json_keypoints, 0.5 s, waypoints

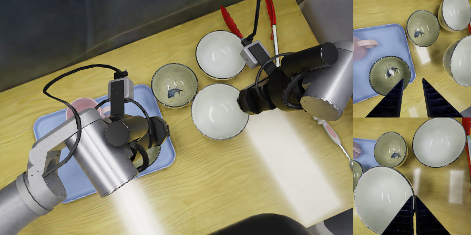R 367 -242 127, 36 32 -87, 20 -94 -26, 6. L 370 -29 157, 26 -33 -91, -26 -93 27, 36. Camera 167 -5 1014, 23 -10 -97, -38 -93 0
{"right": {"points": [323.9, -281.0, 231.8, 364.8, -230.1, 130.3, 370.0, -254.8, 123.4]}, "left": {"points": [338.3, 11.1, 266.1, 362.4, -54.8, 164.8, 377.0, -2.6, 149.9]}}

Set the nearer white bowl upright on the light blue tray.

{"right": {"points": [323.7, -281.2, 231.7, 365.3, -233.2, 129.4, 369.3, -252.1, 124.1]}, "left": {"points": [323.8, -49.9, 280.0, 350.3, -115.2, 178.9, 363.2, -61.8, 163.8]}}
